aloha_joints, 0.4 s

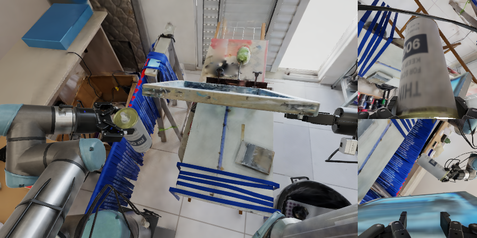R joints 52 -83 114 -46 -33 246, 432 -164 261, 9 99 -14, -59 17 79, 55. L joints 108 -119 143 -138 -135 58, 323 325 257, 49 -59 -64, 77 64 0, 84. Camera 58 16 775, 49 24 -84, 25 -96 -13
[1.882, -2.072, 2.488, -2.402, -2.358, 1.016, 0.96, 0.911, -1.452, 1.990, -0.808, -0.584, 4.292, 0.63]

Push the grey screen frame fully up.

[1.882, -2.072, 2.489, -2.402, -2.358, 1.016, 0.50, 0.897, -1.448, 1.989, -0.807, -0.598, 4.284, 0.63]
